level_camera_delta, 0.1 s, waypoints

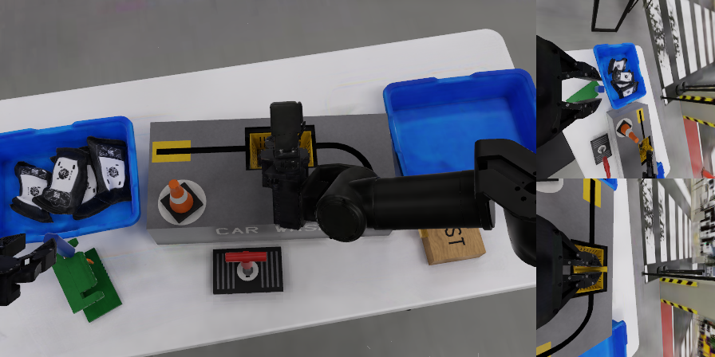R 25 976 458, -2 71 70, 100 -1 4, 12. L -368 876 228, 10 82 56, 99 0 -16, 43. Camera 1118, 0 93 36, 100 0 0

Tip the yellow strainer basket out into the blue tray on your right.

R499446503501499501488 L500500500500500500501
